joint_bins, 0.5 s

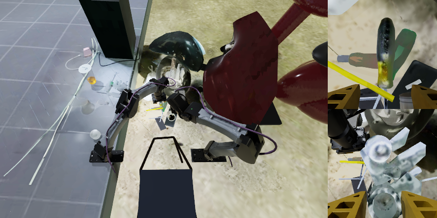R joints 50 74 56 -38 28 36, 268 -115 180, 68 8 -73, 9 -100 -2, 31. L joints -37 151 125 -57 2 -45, 415 -11 -32, 8 -9 -99, 13 -99 10, 49. Camera -136 -27 896, 46 -1 -89, -2 -100 1

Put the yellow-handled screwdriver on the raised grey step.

128 128 128 128 128 128 0 128 127 126 129 128 129 135
